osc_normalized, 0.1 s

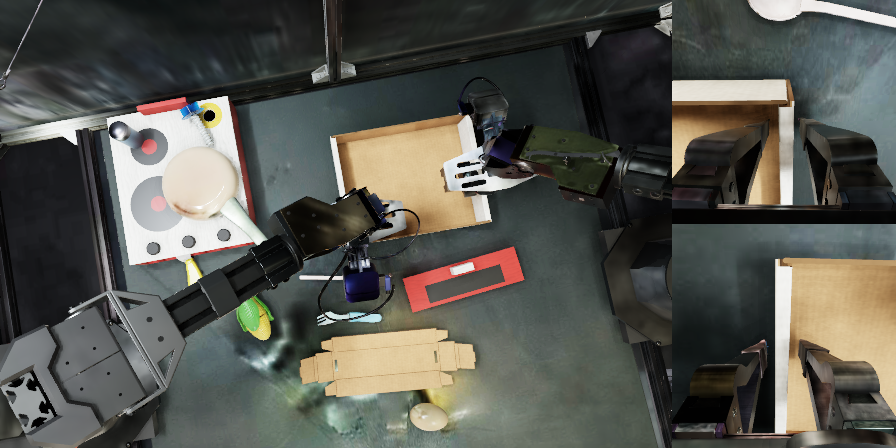R 210 -197 19, 0 0 -100, 0 100 0, 23. L 181 23 17, -1 1 -100, 2 100 1, 23. Camera 131 54 767, 7 -2 -100, -19 -98 0

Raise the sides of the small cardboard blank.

[-0.004, 0.002, 0.051, 0.000, 0.000, 0.000, 0.25, -0.004, 0.007, 0.047, 0.000, 0.000, 0.000, 0.25]
